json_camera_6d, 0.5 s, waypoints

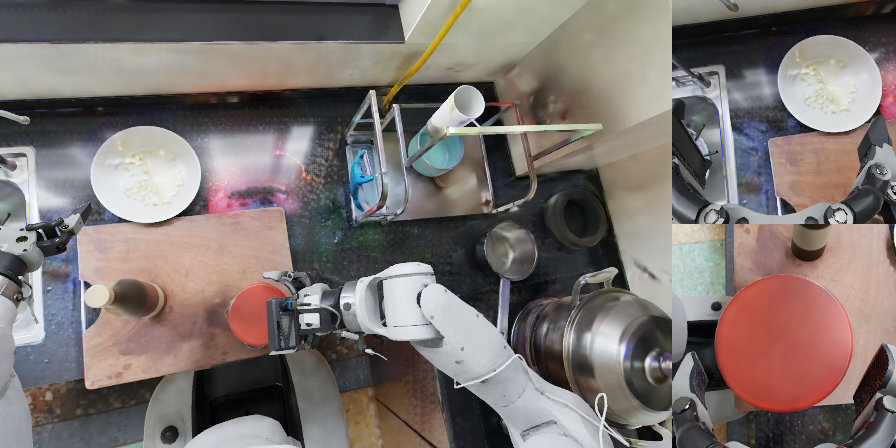R -115 148 635, -91 16 37, -9 -98 20, 120. L -435 -31 557, -13 -72 68, 98 3 21, 121. Camera 847, 22 -17 -96
{"right": {"position": [-0.115, 0.148, 0.635], "rotation": [-0.396, -0.150, -0.906, -0.086, -0.976, 0.199], "gripper": 0.120}, "left": {"position": [-0.435, -0.031, 0.557], "rotation": [0.169, -0.695, -0.699, 0.977, 0.026, 0.211], "gripper": 0.121}}

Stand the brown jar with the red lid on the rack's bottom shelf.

{"right": {"position": [-0.131, 0.150, 0.640], "rotation": [-0.389, -0.150, -0.909, -0.083, -0.977, 0.197], "gripper": 0.079}, "left": {"position": [-0.435, -0.031, 0.557], "rotation": [0.169, -0.695, -0.699, 0.977, 0.026, 0.211], "gripper": 0.121}}
